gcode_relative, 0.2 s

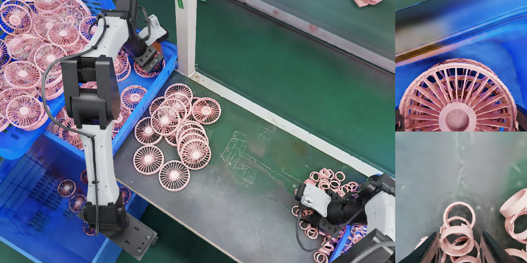R 296 -205 27, -14 43 -89, 99 13 -9, 35. L 463 429 46, 32 -9 -94, -23 -97 1, 89. Camera 49 -15 868, 32 20 -93, 53 -85 0

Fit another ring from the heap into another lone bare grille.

T1 G91 G1 X-0.3 Y0.5 Z-0.4 A-0.1 B0.1 C-0.2 S34.1
T2 G91 G1 X0.0 Y0.0 Z0.0 A0.0 B0.0 C0.0 S82.2
